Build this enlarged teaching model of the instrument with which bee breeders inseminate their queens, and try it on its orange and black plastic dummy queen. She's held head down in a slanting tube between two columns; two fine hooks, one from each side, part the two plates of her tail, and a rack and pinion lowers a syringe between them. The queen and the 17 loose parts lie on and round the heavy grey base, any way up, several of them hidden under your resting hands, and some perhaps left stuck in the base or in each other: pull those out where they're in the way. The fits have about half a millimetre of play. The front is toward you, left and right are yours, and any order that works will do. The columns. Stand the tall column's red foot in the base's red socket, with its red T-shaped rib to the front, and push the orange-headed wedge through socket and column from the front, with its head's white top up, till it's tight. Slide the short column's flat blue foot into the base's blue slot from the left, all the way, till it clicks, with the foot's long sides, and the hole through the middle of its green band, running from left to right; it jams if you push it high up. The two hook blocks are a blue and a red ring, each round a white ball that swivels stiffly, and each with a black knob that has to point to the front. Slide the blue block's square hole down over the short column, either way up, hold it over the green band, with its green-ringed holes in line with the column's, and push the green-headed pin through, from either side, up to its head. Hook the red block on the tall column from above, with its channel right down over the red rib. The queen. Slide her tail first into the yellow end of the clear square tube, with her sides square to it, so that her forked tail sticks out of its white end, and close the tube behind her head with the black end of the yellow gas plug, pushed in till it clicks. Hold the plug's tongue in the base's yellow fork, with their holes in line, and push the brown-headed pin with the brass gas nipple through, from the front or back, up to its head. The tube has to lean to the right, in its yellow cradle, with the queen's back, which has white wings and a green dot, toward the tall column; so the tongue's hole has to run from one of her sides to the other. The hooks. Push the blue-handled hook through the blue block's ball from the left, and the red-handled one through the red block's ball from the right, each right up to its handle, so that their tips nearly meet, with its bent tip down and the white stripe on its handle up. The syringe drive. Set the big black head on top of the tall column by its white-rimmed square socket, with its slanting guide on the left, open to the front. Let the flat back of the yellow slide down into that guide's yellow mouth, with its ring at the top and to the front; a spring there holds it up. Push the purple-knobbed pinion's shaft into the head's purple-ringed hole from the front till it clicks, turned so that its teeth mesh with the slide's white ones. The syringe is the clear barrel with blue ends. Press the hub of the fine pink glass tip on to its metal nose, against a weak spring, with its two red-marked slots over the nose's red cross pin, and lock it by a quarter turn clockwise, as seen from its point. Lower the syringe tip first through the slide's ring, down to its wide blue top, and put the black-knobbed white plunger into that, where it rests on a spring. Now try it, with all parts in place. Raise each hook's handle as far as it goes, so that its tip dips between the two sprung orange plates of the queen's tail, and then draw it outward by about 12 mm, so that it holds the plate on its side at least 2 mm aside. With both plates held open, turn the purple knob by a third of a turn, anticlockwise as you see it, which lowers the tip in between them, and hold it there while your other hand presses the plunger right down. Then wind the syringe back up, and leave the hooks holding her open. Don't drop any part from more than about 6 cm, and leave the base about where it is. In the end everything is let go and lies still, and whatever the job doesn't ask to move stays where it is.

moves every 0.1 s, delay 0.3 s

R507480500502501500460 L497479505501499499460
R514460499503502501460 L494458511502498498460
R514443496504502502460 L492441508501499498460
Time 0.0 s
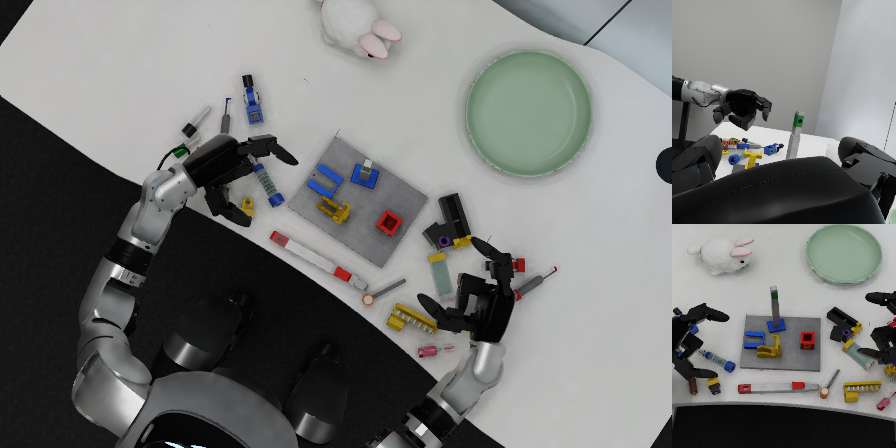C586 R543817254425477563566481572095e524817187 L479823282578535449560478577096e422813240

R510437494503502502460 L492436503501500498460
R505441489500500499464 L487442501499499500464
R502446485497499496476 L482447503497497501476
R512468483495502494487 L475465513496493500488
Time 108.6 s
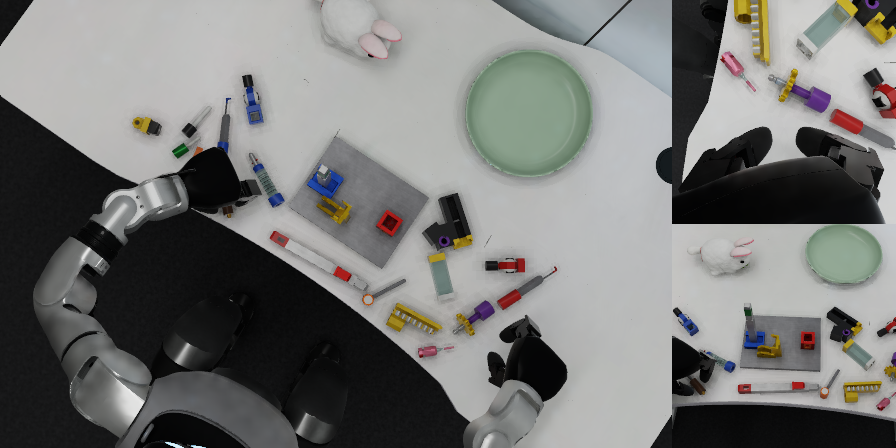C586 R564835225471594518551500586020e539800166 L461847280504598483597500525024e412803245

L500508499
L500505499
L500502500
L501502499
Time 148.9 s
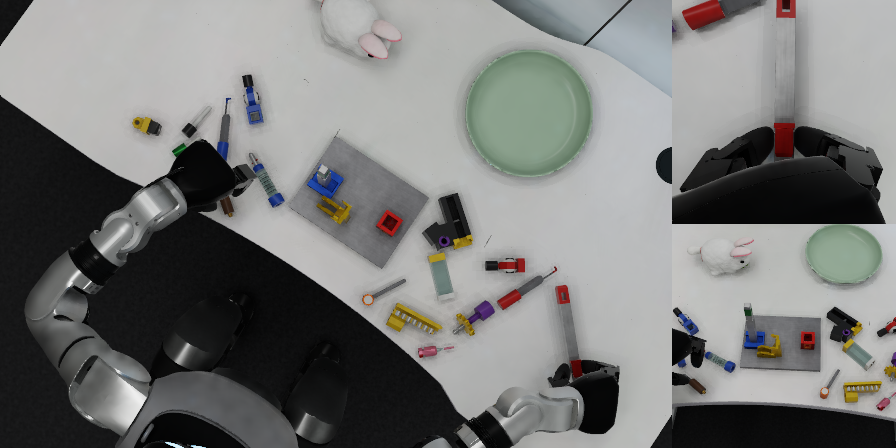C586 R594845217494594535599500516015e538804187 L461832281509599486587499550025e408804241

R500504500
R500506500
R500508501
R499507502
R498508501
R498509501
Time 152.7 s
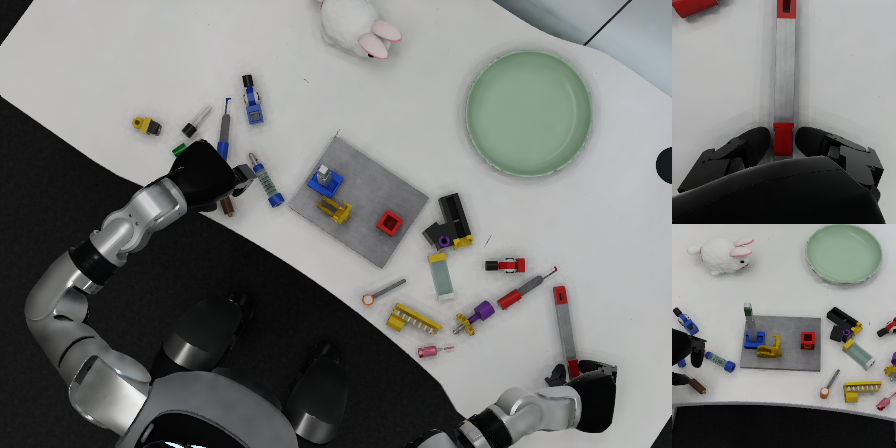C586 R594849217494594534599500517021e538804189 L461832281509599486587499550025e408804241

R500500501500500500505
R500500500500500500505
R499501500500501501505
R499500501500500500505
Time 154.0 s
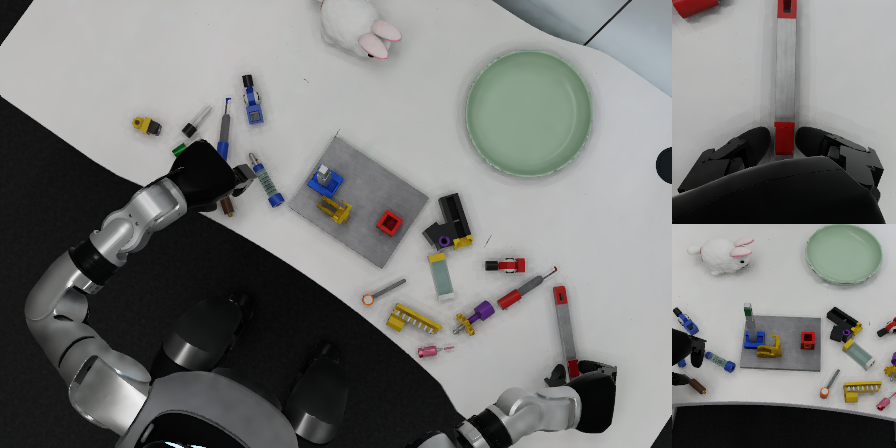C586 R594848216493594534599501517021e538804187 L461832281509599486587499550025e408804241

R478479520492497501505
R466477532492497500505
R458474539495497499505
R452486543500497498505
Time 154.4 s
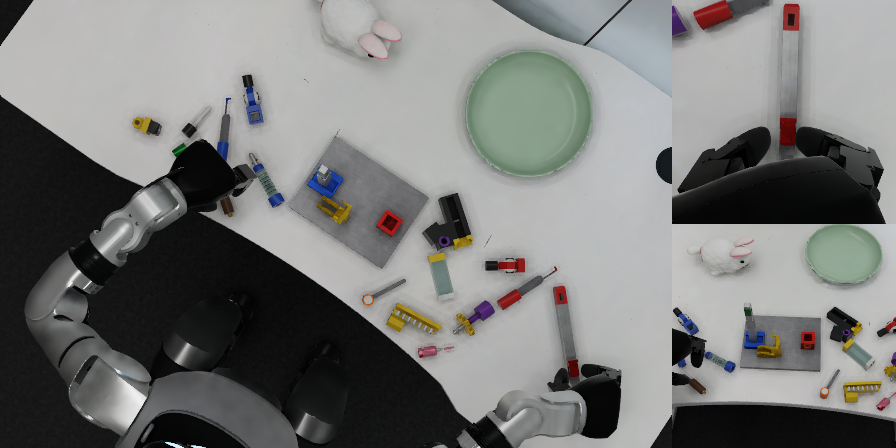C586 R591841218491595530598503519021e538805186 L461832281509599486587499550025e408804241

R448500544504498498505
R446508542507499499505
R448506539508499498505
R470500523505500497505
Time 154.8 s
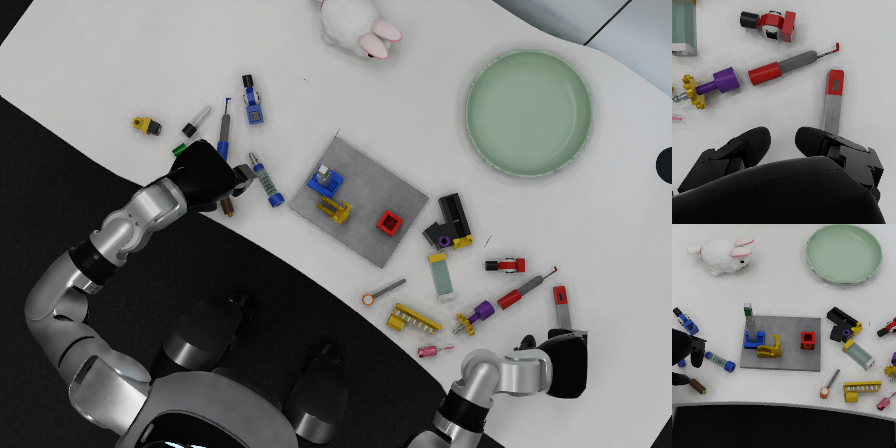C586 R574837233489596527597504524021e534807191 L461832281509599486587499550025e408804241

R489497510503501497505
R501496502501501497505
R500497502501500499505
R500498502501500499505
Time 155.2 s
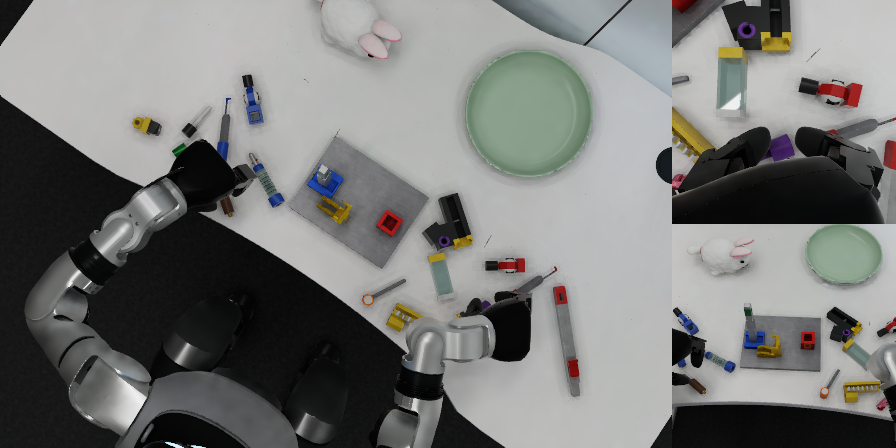C586 R560839242489594532597502525021e528812196 L461832281509599486587499550025e408804241

R500498502501500499505
R500498501500500499505
R500498501500500500505
R500499501500500500505
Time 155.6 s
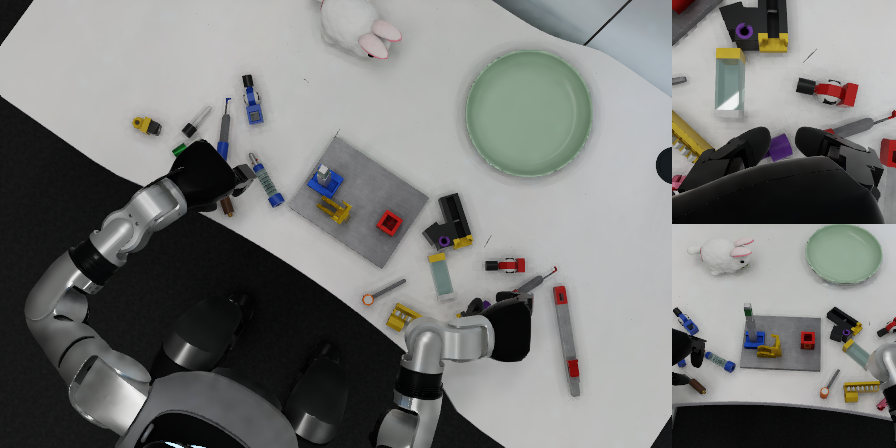C586 R560839242491594533597501525021e528812196 L461832281509599486587499550025e408804241

R500500500500500500505
R500500500500500500505
R500500500500500500505
R491503505500501500517
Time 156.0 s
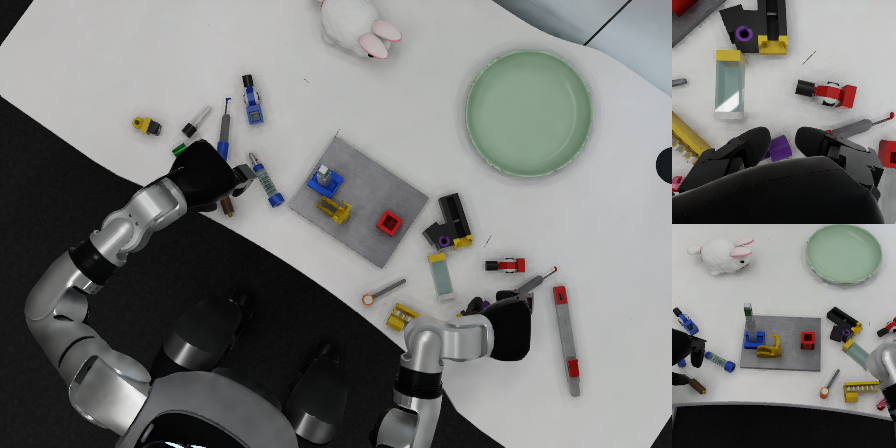C586 R560839243491594533597501525021e527812197 L461832281509599486587499550025e408804241

R482505511500501500517
R476506514500501500515
R476506513499501499511
R476506513499501499509
R476506514499501499507e474504515
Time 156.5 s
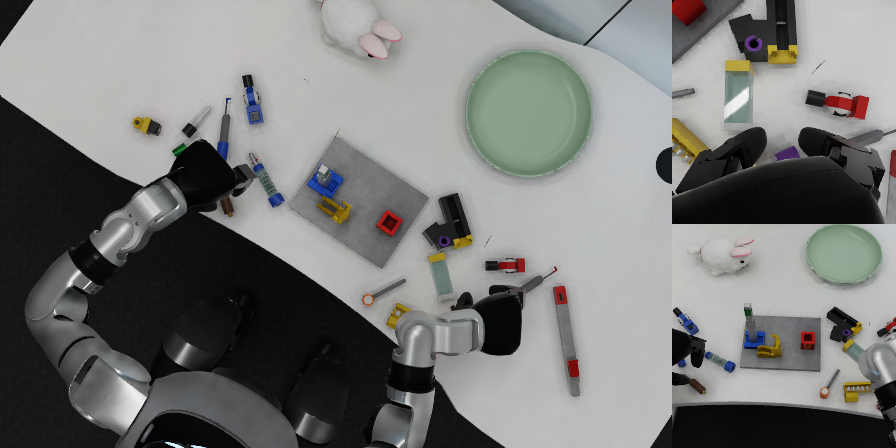C586 R555840246490594534597501524030e524812199 L461832281509599486587499550025e408804241

R477505513499501499506e472504515
R481504511499501499506
R488503508499501498506
R493505507500500498505
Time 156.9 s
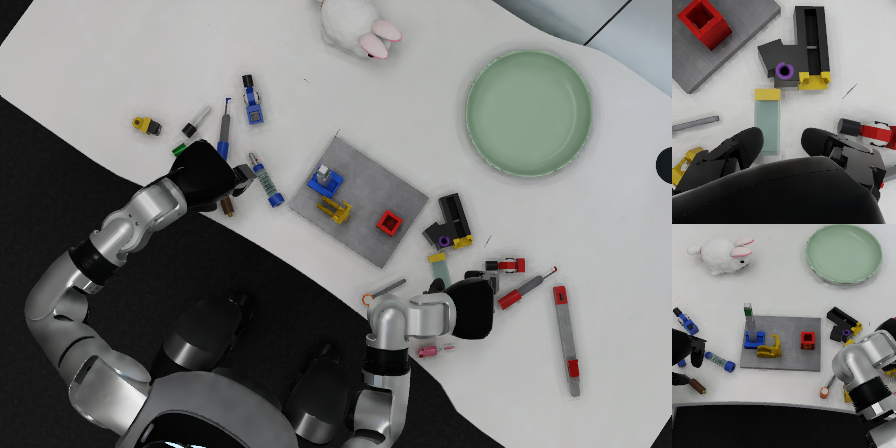C586 R545842252490594534597502524033e517813204 L461832281509599486587499550025e408804241

R496509505500499499505
R498507504500499500505
R497508504500499501505e488500503
R496509503500499501505e487500504
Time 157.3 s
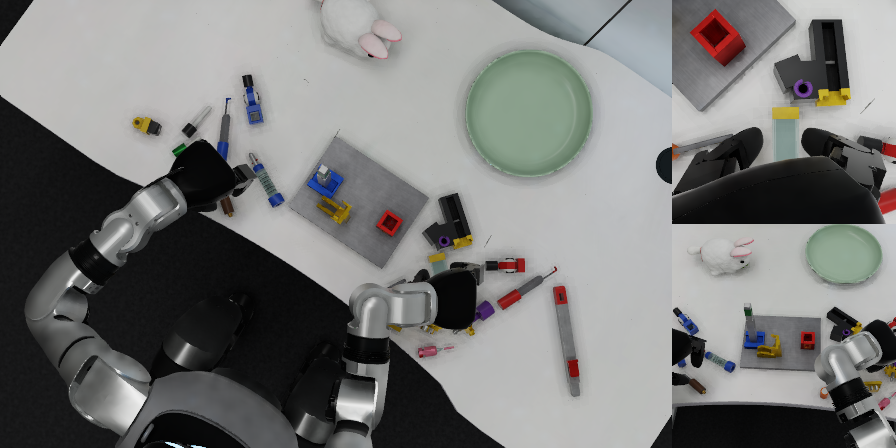C586 R543844254493594534597500522033e511814207 L461832281509599486587499550025e408804241

R498507504500498499505
R500508502499499499505
R498509503499499500505
R495509505500498501505
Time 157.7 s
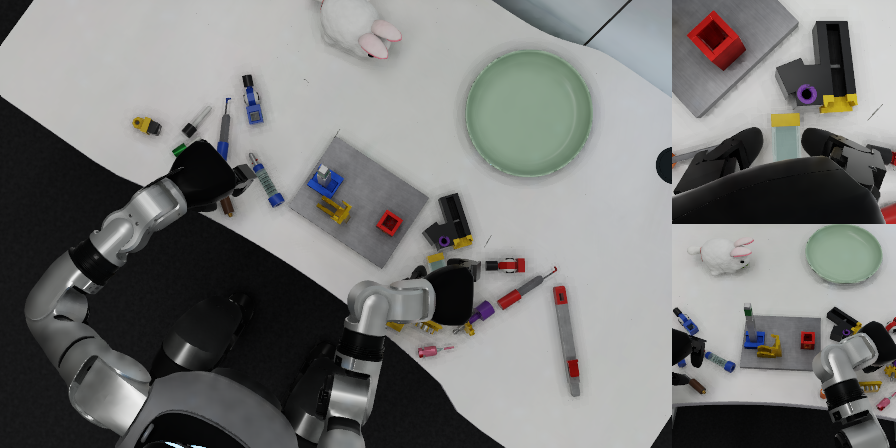C586 R542846255492594534598501522033e508813209 L461832281509599486587499550025e408804241

R495505505501498501505
R495502505501498501505
R495500505501498500505
R495500504500498500505
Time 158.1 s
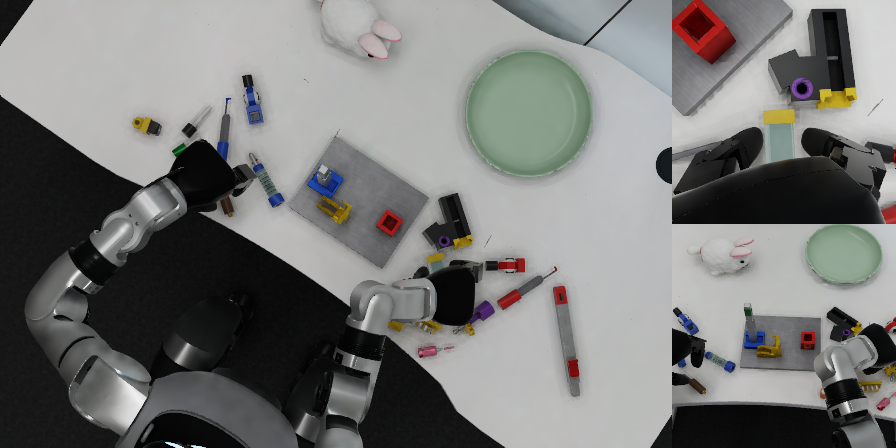C586 R543849255492594533598501521033e507813209 L461832281509599486587499550025e408804241

R495499504500498500505
R496499504501498501505
R496499503501498501505
R497500503501498501505
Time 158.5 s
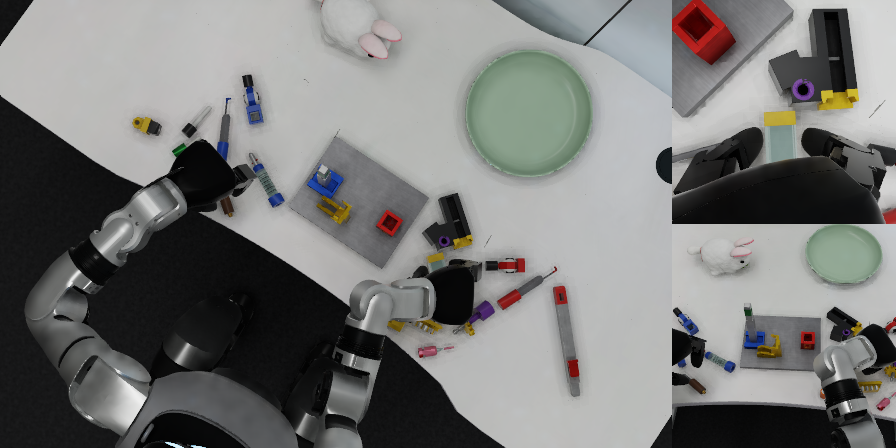C586 R542849255492594533598500521033e506813209 L461832281509599486587499550025e408804241

R499500501500499500505
R499501500500500500505
R500500499500500500505
R501500499500500500465
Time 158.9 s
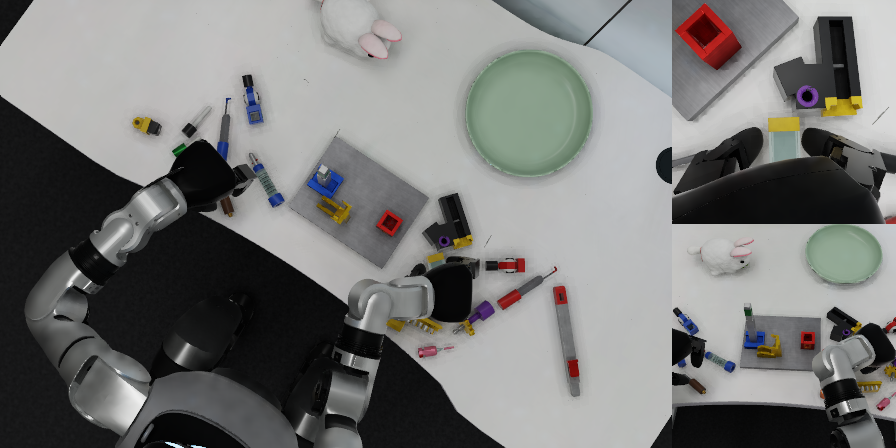C586 R541849256491594534597501523033e506813209 L461832281509599486587499550025e408804241

R500500499500500500465
R501501499499500500477
R501501499499500499480
R501501499499500500480
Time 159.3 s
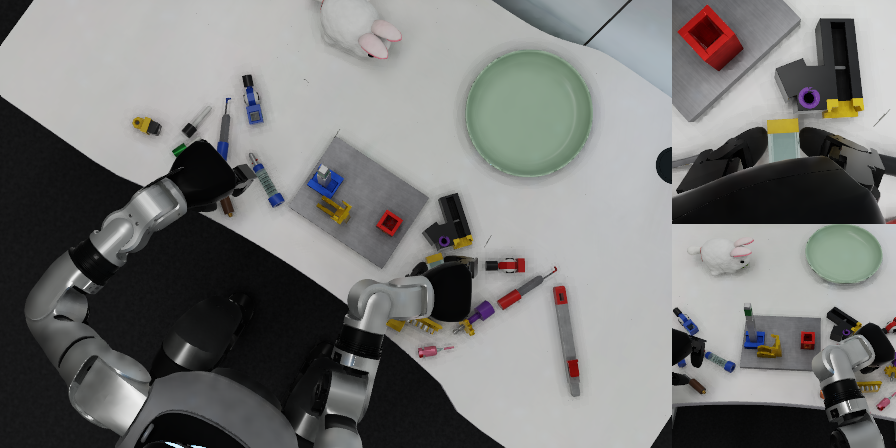C586 R541849256491594534597501524024e506813209 L461832281509599486587499550025e408804241

R500500499500500500480
hold
hold
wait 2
R500492500
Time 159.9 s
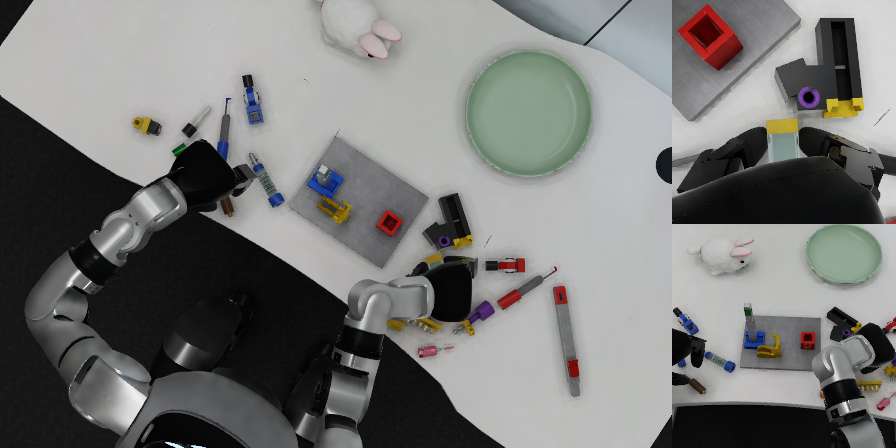C586 R541849256491594534597501524024e507813209 L461832281509599486587499550025e408804241

R500484500
R502472500499500499490
R503464501
R517460497502507496490
R529461493505515495490e512489508
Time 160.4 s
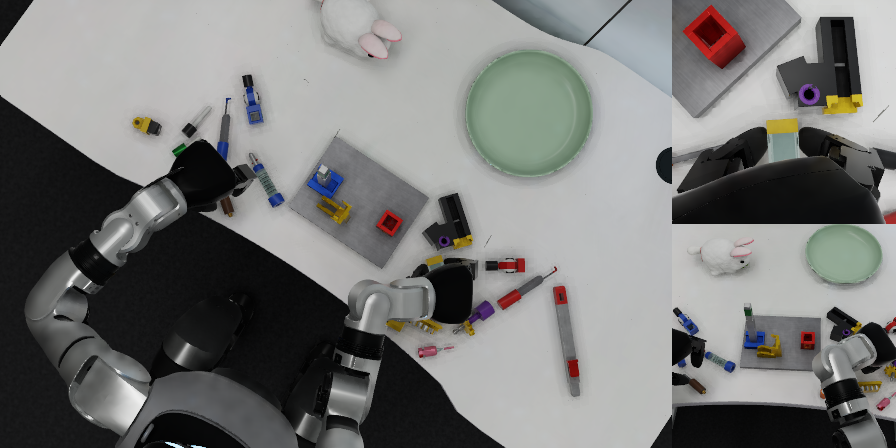C586 R541845255490594532597503523024e509813209 L461832281509599486587499550025e408804241

R547469483507525494490e510489509
R560478472506531494490
R565486459505535495490
R559491454505537497490
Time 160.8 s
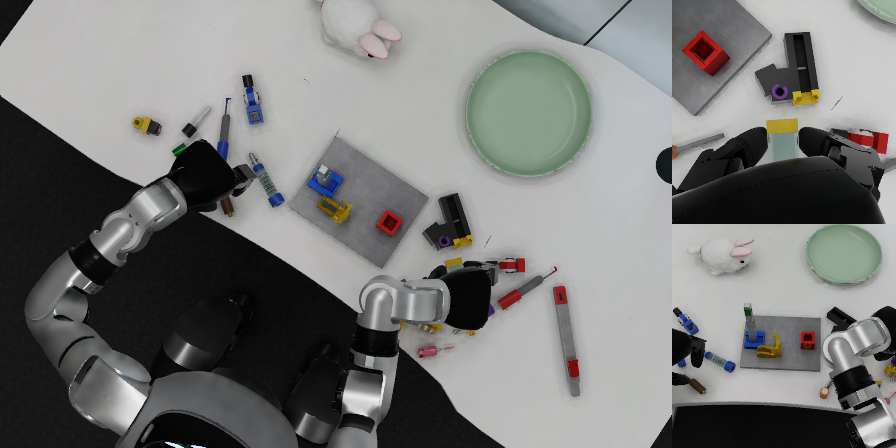C586 R550832253500593537600496509024e515809211 L461832281509599486587499550025e408804241

R548498448504538501490
R540503445504539503490
R526512444502538508490e512482507
R514519446502537511490
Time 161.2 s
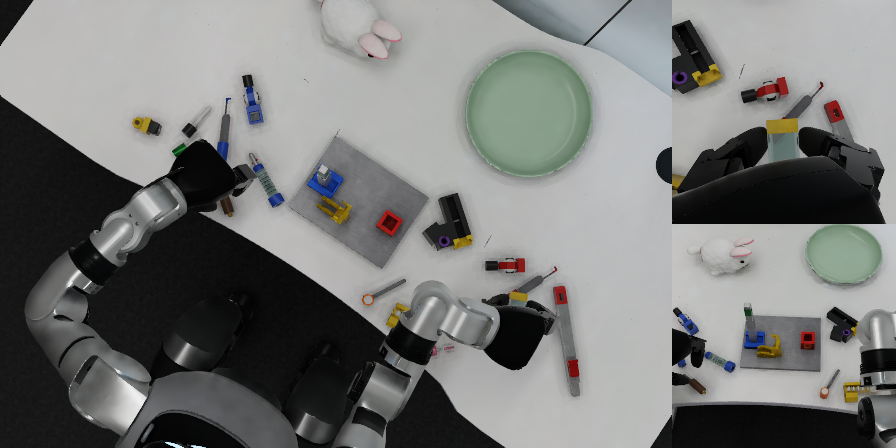C586 R573828238523591535593490465024e521805213 L461832281509599486587499550025e408804241

R505539460501528511490
R499554475501519509490
R497541494503508505490
R499518502503503501490
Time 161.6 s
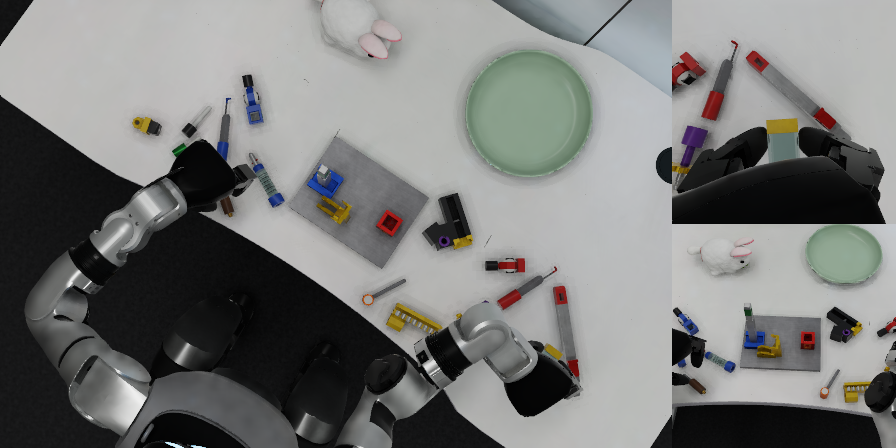C586 R581834218529593522569496428024e525800214 L461832281509599486587499550025e408804241

R502502504
R502499504
R502498504
R503497504
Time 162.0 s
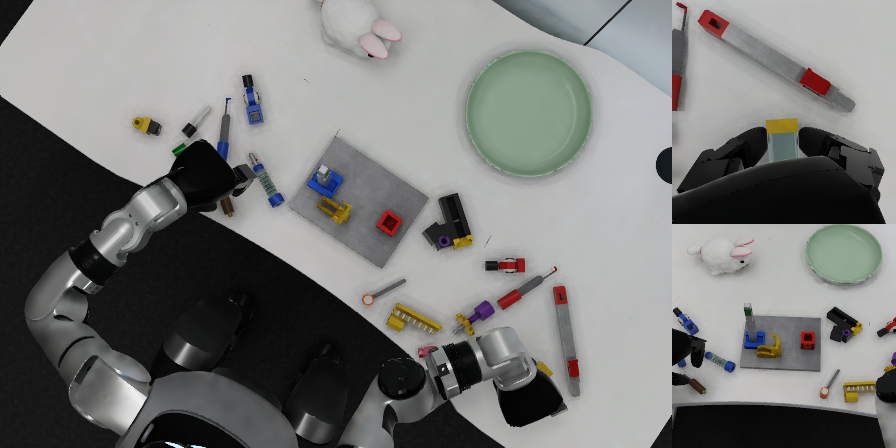C586 R579844215526594522564500423024e526799213 L461832281509599486587499550025e408804241

R502497504
R502497503
R501498501
hold
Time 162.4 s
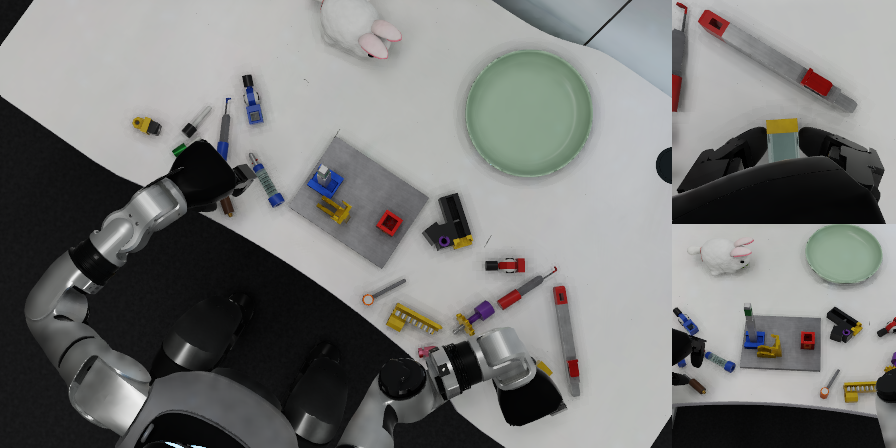C586 R580844216526594523564501423024e527799213 L461832281509599486587499550025e408804241

hold
hold
hold
R500504500501502501490
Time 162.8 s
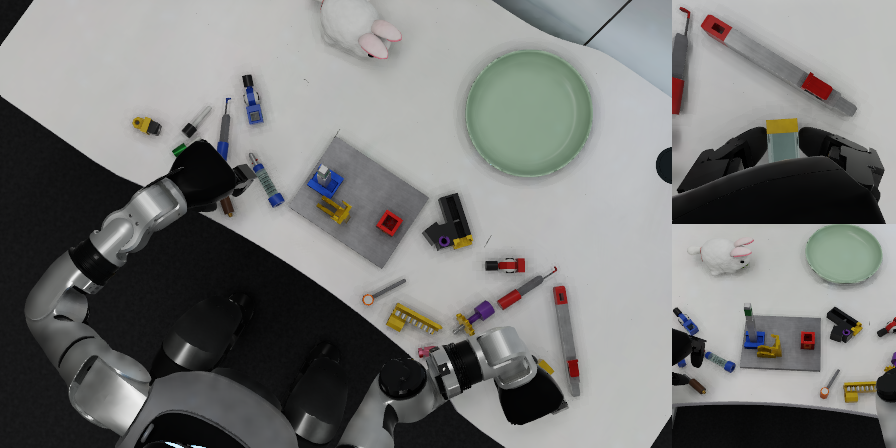C586 R580844216527594523564500423024e527799213 L461832281509599486587499550025e408804241

R501508500501503502490
R500508501501502502490
R498509501
R498509501
R498508500
R498510499
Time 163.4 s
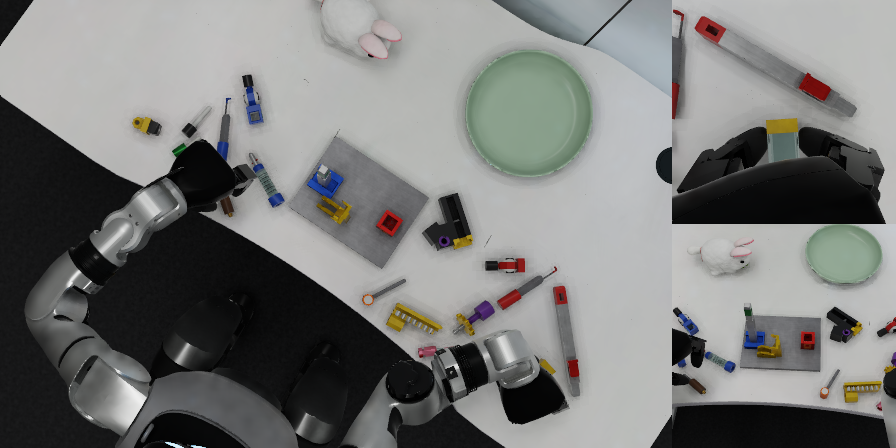C586 R580845216526594523562502422024e529798212 L461832281509599486587499550025e408804241

R499510498
R498510499
R498507498
R498505498
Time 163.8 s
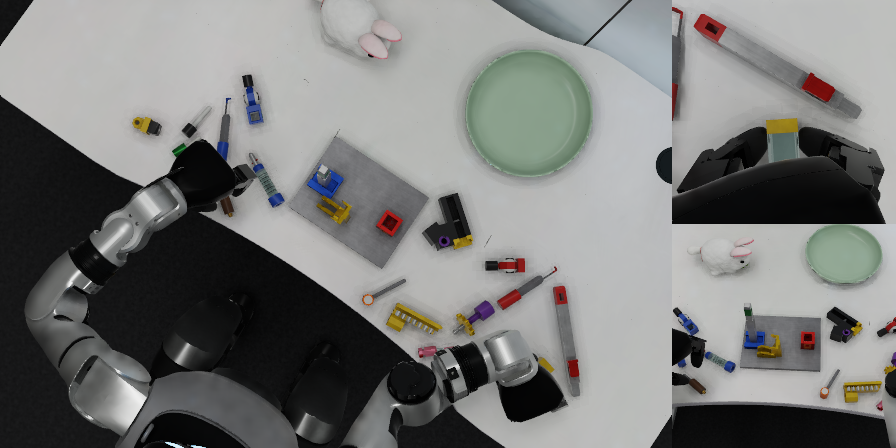C586 R580847217526594523562502422024e529798212 L461832281509599486587499550025e408804241

R499503497
R498503498
R499503498
R499502498
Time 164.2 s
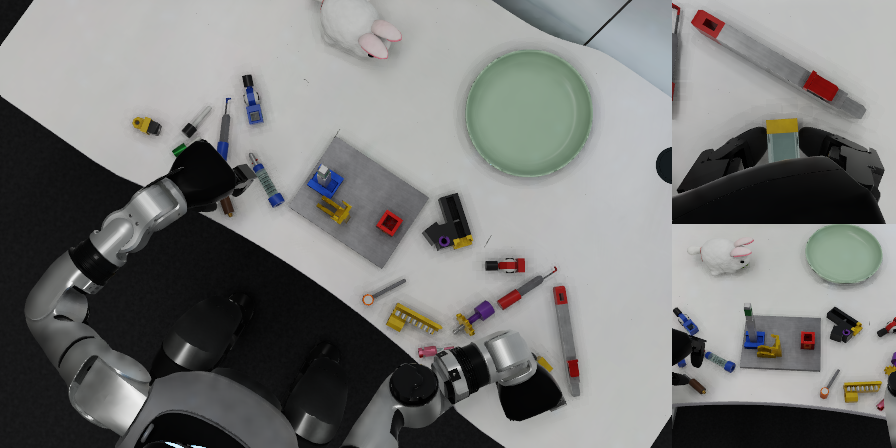C586 R580848217526594523562502422024e529798211 L461832281509599486587499550025e408804241

R499502499
hold
R500501500500500501517
R500501500500500501517
R499501501500500501514
